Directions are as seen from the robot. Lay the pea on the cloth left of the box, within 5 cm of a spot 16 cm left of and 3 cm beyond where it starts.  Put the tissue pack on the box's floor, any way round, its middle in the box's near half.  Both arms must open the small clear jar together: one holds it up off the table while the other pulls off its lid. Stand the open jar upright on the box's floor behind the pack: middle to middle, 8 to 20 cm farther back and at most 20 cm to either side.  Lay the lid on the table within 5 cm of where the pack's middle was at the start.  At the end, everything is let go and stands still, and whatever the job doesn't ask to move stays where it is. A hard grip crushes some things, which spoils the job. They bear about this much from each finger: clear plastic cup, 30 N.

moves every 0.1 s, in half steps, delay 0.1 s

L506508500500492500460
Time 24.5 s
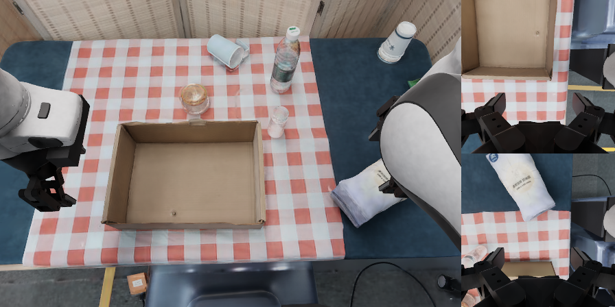C566 R568619294500600499499499400085e569535176 L440622289502600496505496400085e444534174

L514516503500484500460
L532538506500464502460
L550560509502444502463
L566584509500428502472
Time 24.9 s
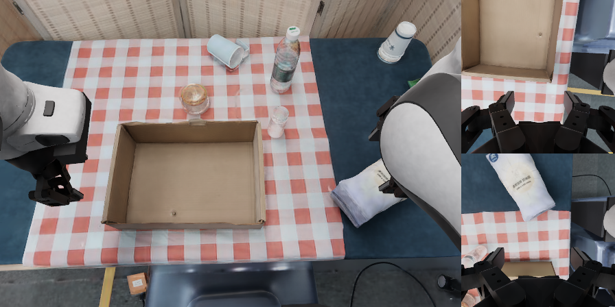C566 R568619294500600499499499400085e569535176 L442623289502600497515497401059e445533174

L572598510500416502481
L574604510500410502490
L572606510500408504500
L572604510500406504500
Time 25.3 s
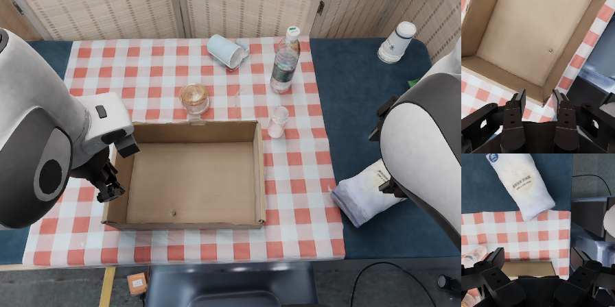C566 R568619294500600499499499400085e569535176 L453635291502600499552498415035e448532179

L572604512500406502500
L570612512500410502500
L566620511500412502500
L552628505498428500500
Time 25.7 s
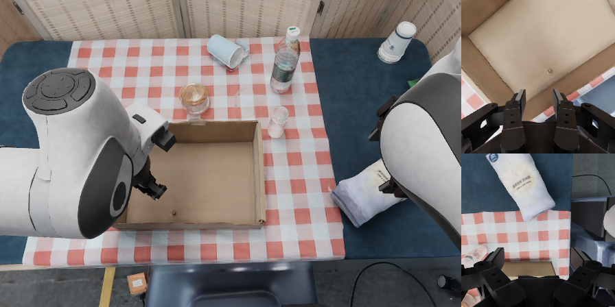C566 R568619294500600499499499400085e569535176 L464649293499600501585501447035e452529189

L540632500498444498500
L522630497496464498500
L510628495496478498500
L504604494496488498500
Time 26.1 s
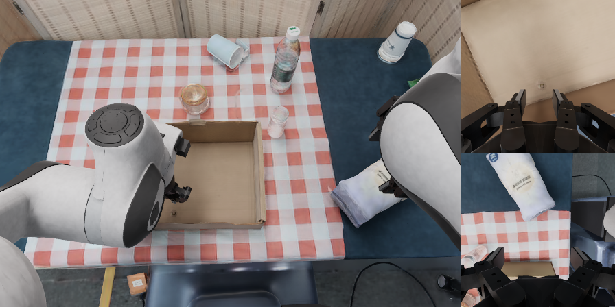C566 R568619294500600499499499400085e569535176 L470666293498600502595502470035e454527205

L504582494496492498500
L504552496498494498500
L504530498
L504514500
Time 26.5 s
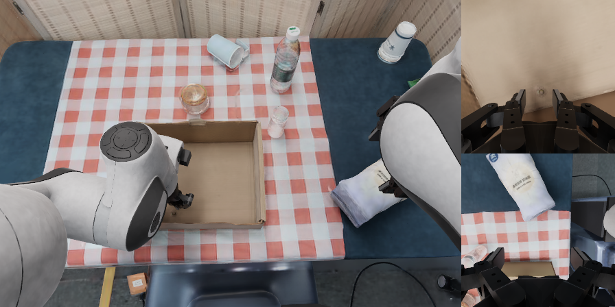C566 R568619294500600499499499400085e569535176 L469677292499600500596501474035e452528220

L504508502
L504506502
L502506500
L502506500
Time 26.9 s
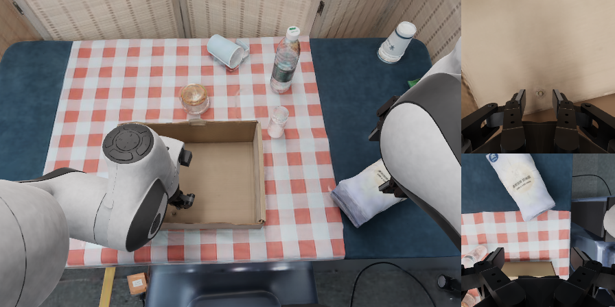C566 R568619294500600499499499400085e569535176 L470678292499600501597501475035e452528221

L500504500
hold
hold
hold
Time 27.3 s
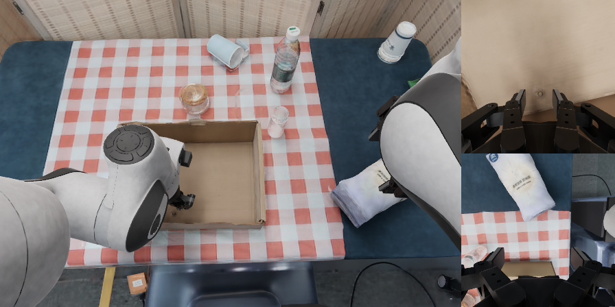C566 R568619294500600499499499400085e569535176 L470678292499600500597501475035e451528222

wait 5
L498510492
L499518488
L497532482
L495540478
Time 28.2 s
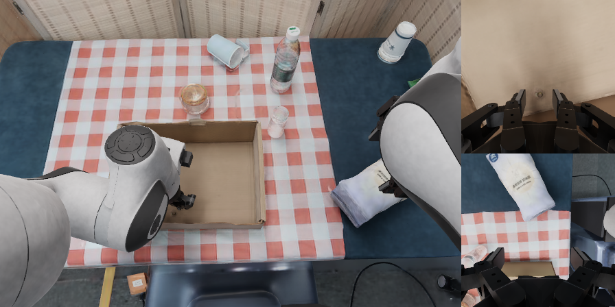C566 R568619294500600499499499400085e569535176 L470679292499600501597501474035e451528224

L495542476
L497532480
L497528486
L496524492
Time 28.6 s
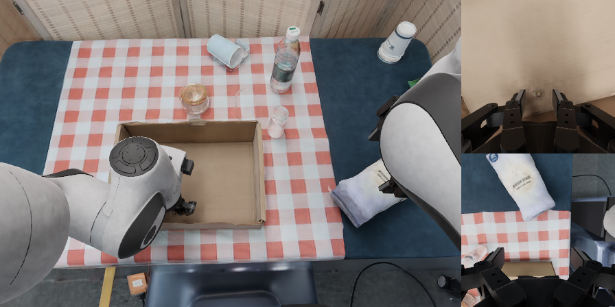C566 R568619294500600499499499400085e569535176 L470684290499600500597501474035e449529229

L494524494
L492524494
L494522496
L498520496
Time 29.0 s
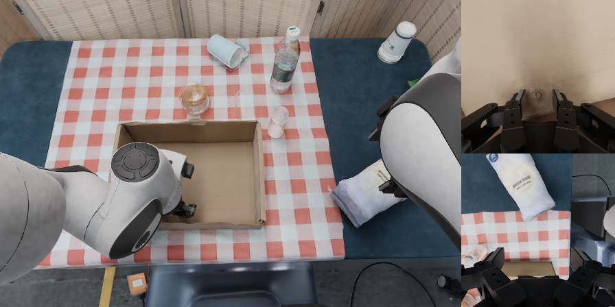C566 R568619294500600499499499400085e569535176 L470687289499600501597501474035e447530234

L500516498
L504512500
L504508502
L502504502
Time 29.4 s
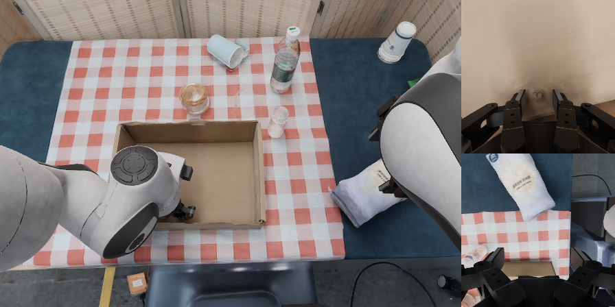C566 R568619294500600499499499400085e569535176 L469689288499600500597501474035e445531237

L500502502500500500465
L500500502500500500465
L500500502500500500468
L500500500500500500477
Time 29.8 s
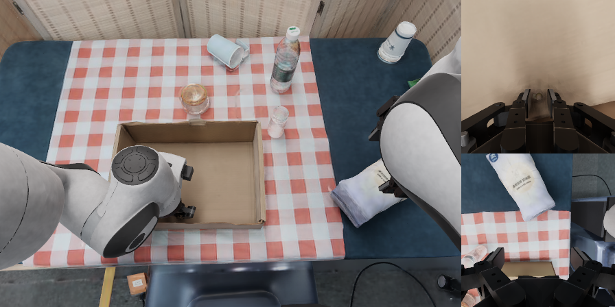C566 R568619294500600499499499400085e569535176 L470689288499600501597501474013e445532237

L496500502500498500486
L494500502500498500492
L494500502498498500492
L494500502498498500492
L494500502
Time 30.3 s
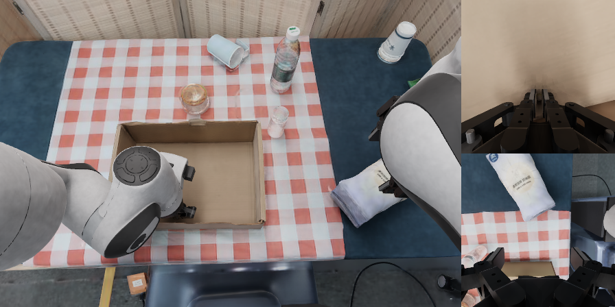C566 R568619294500600499499499400085e569535176 L470689288499600501596501474008e445532237

L494500500
L496500500
L496500498
hold
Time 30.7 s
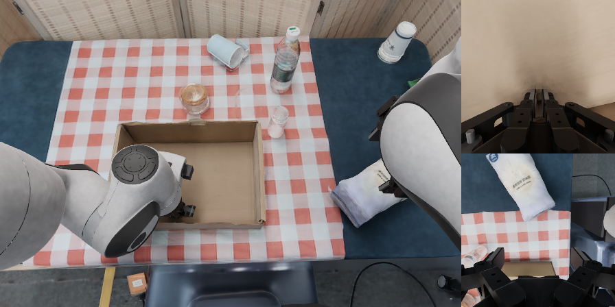C566 R568619294500600499499499400085e569535176 L470689289500600500597500475008e445532237

hold
hold
hold
L500488500
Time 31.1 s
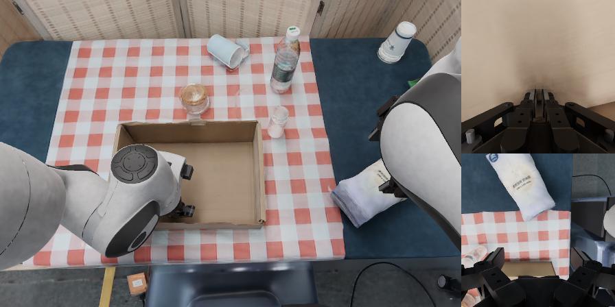C566 R568619294500600499499499400085e569535176 L470689289500600500597500474008e446532237

L500476504
L497438512502504500492
L491404520504506502492
L469374520508522502492e566468311
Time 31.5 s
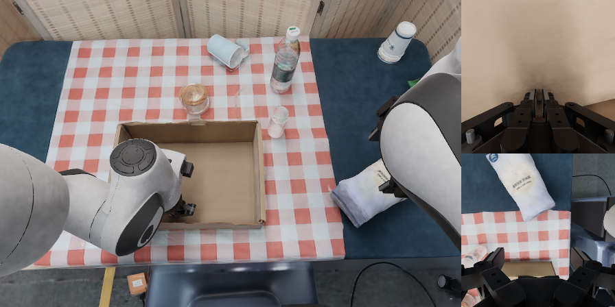C566 R568619294500600499499499400085e569535176 L471687289502600497597497475008e447531233

L449356517512534503492
L431362509516544501492
L424376500516548499492
L416398490514550497492
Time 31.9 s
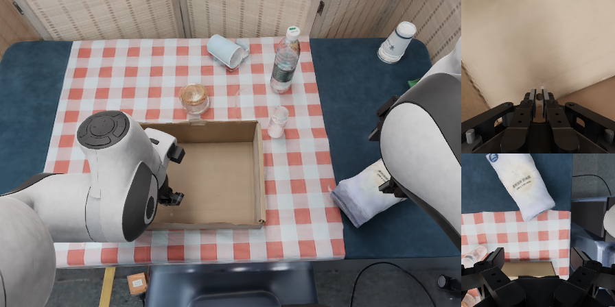C566 R568619294500600499499499400085e569535176 L465670293504600499591496459008e453527212

L415418484512550497492
L413438484510550497492
L411452487510552495492
L406468489510552497492
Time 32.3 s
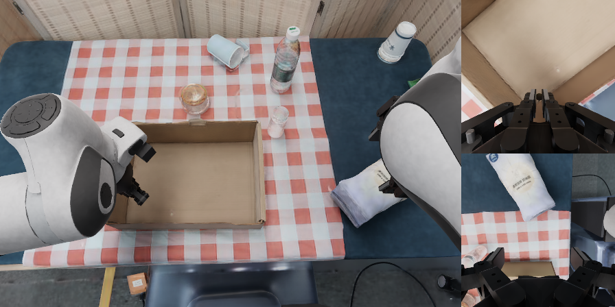C566 R568619294500600499499499400085e569535176 L452657293509600502575495434008e453528196

L400480491508550496492
L422492490506536500492
L420496492506536500492
L414498496506540500492
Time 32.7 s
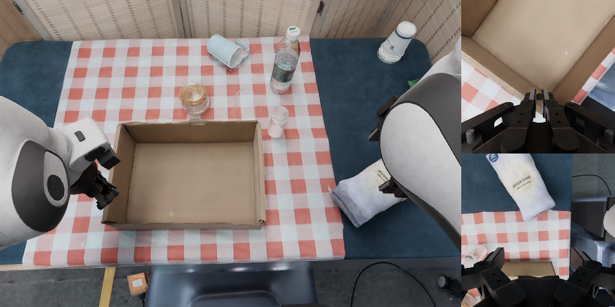C566 R568619294500600499499499400085e569535176 L440654292513599504559495419008e450528193

L426500496504532502492
L418504500502536500492
L416508504502542500492
L424524506504548498492
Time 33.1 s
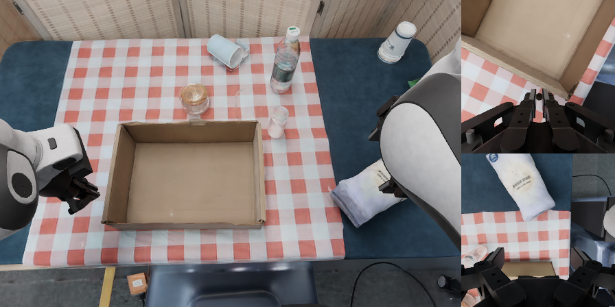C566 R568619294500600499499499400085e569535176 L430654292516599505542497409008e447527195

L434540507504550498492
L462566506502550498492
L486586509504550500492
L499574512502536500492
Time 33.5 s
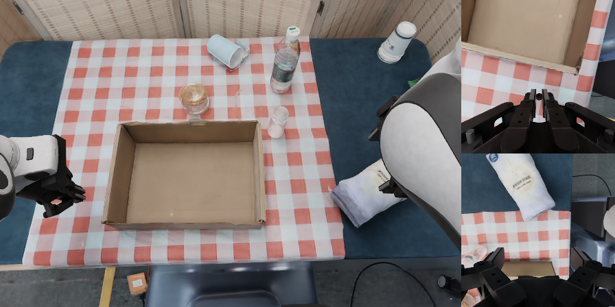C566 R568619294500600499499499400085e569535176 L423659291520598503521499402008e443527202

L509582514502528500492
L509584514504524500492
L505568514504518502492
L499570512504512502492
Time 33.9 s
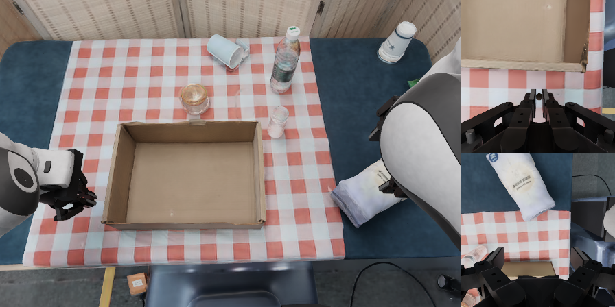C566 R568619294500600499499499400085e569535176 L426672291522597500504499400008e439527216

L497566514502506504492
L495562514504504504492
L493548512
L491542512
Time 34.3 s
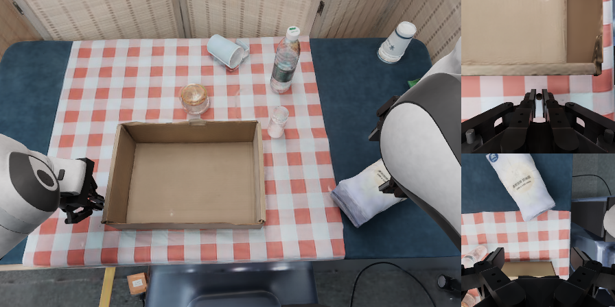C566 R568619294500600499499499400085e569535176 L427679291523597500501500400008e438528225

L491536512
L493532512
L495528512
L495528512
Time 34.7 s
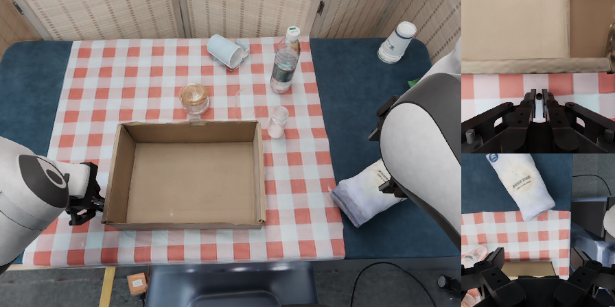C566 R568619294500600499499499400085e569535176 L427684291523597500500500400008e438530231

L497524512
L495520510
L495518510
L495516510
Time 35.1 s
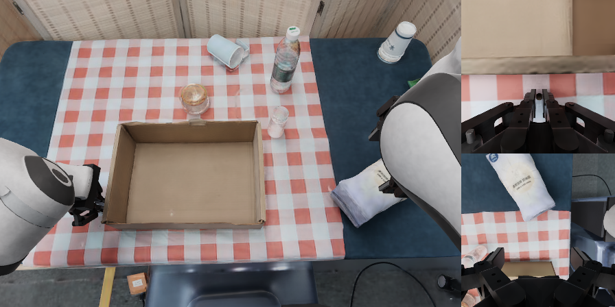C566 R568619294500600499499499400085e569535176 L427687291523597500500500400008e438531235

L495514510
L495512510
L494508510
L494506510
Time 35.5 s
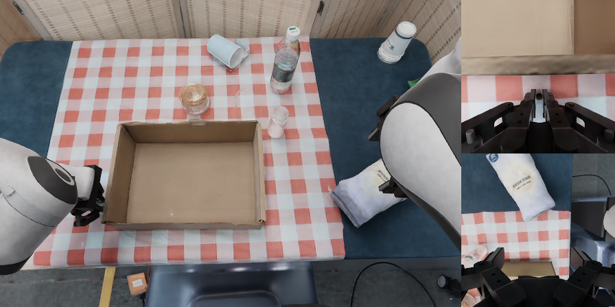C566 R568619294500600499499499400085e569535176 L427688291523597500500500400008e438532237

L494504510
L494504508
L496504506
L500502504
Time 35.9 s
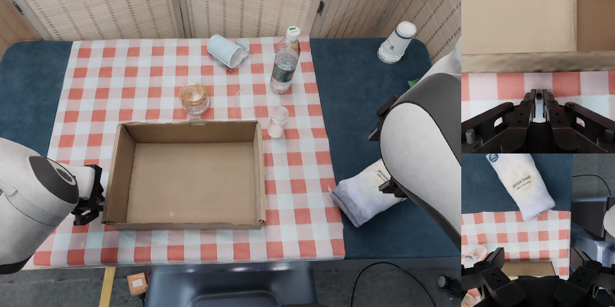C566 R568619294500600499499499400085e569535176 L426689292522598500500500400008e438532237

hold
hold
hold
hold
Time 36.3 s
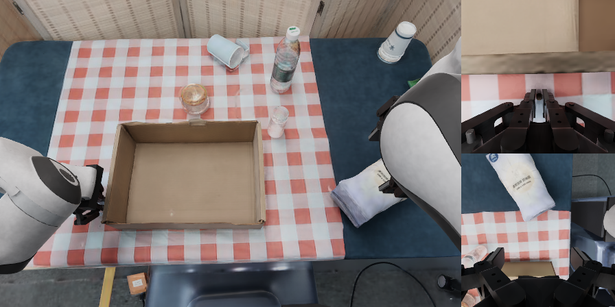C566 R568619294500600499499499400085e569535176 L426689293521598501500501400008e438532238

L500500500498498500524
L500500500498498500524
L500500500498498500522
L500500498498498500514
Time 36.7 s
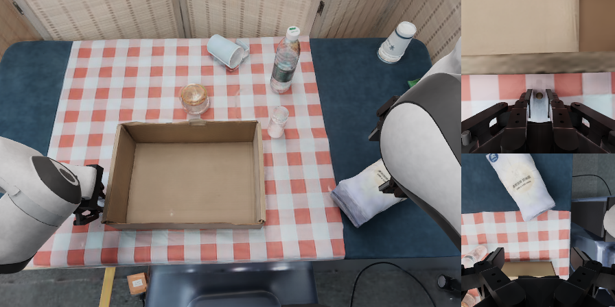C566 R568619294500600499499499400085e569535176 L426689293521598501500501400022e438532238

L500500498498500500505
hold
hold
hold
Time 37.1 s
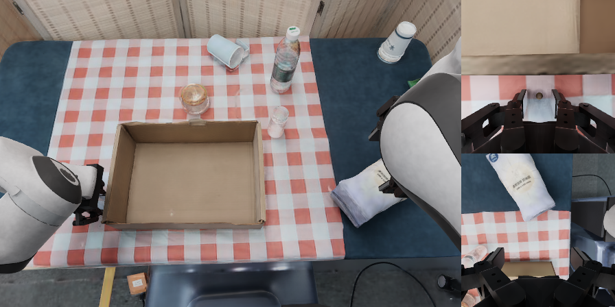C566 R568619294500600499499499400085e569535176 L426689293521598501501501400032e438532238

hold
L496486498
L496474498
L492444498
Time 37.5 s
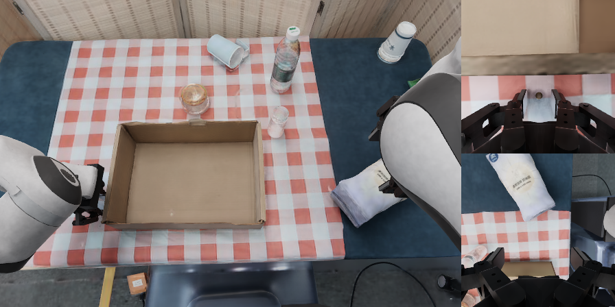C566 R568619294500600499499499400085e569535176 L426689293520598500500500400032e438532237

L492416500
L492408498
L494396496506498496500
L495392488504498496500
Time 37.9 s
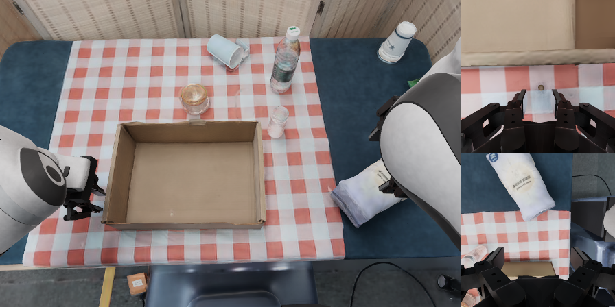C566 R568619294500600499499499400085e569535176 L424681294520598498499498400032e438529229

L493388482
L493412480
L511414479504496498500
L527416477504494498500
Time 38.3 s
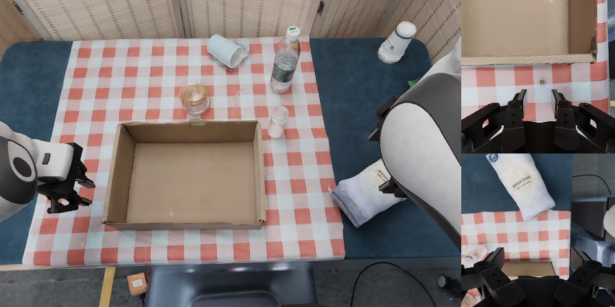C566 R568619294500600499499499400085e569535176 L423667295521598499500499400032e439527215

L541414476502494500500
R506502502500498500470 L565430477502492500523
R512506505500498500470 L583448478504492500523
R518508507500496502473 L595468475504492502520
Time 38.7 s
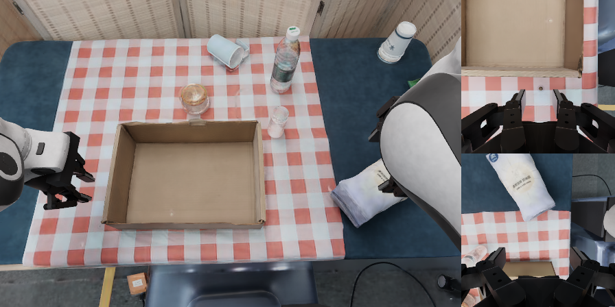C566 R568619294500600499499499400078e569535176 L429657294521598500504499400039e442526203

R518508507500496502482 L577482476502494500511
R533514516500494502491 L581492478502492498500
R547522522498490502500 L585496482504490496500
R561530527498488504500 L597498483504488496500
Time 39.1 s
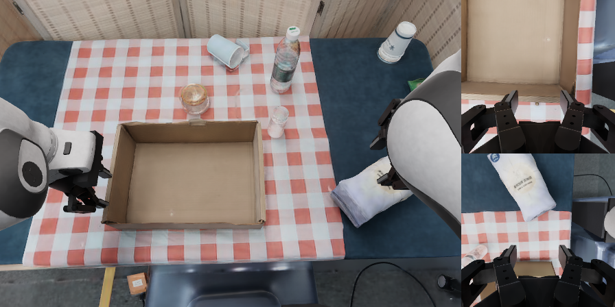C566 R569619295499600500501500400055e569535176 L440655293519598500507499400054e444527197

R553528523498490502500 L579498486504490498500
R561530529496488502500 L579500488506490498500
R568530534496486502500 L581500490506490498500
R578532538496484504500 L591502491506488498500
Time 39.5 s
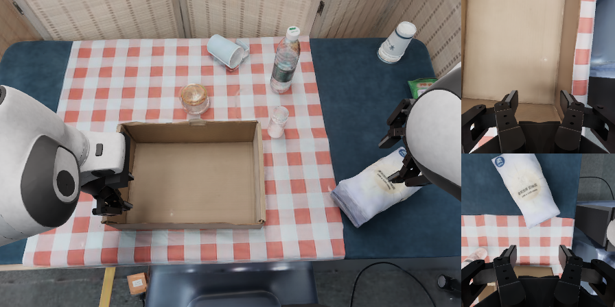C566 R576622297497600499506500400055e571533181 L453655292520598500511498401054e445527195

R568528534496488502500 L573500490506490498500
R570530534496488502500 L575502490506490498500
R574532536496486502500 L577502490506490498500
R580534540498482502500 L587502490506488498500
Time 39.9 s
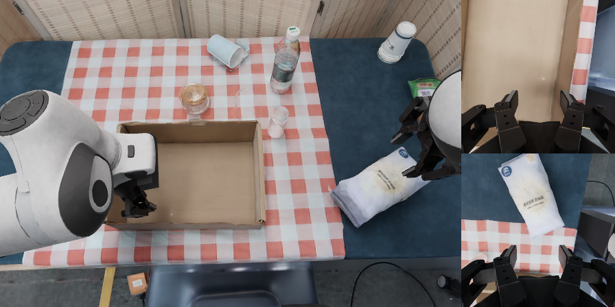C566 R584626301494600499512499401055e572530188 L465655291520598501515498401054e446527194

R568530534498486502500 L569502491506490498500
R572532534496486502500 L573504492506490498500
R574534534496486502500 L574506494504490498500
R582536538496484502500 L586508492504488498500
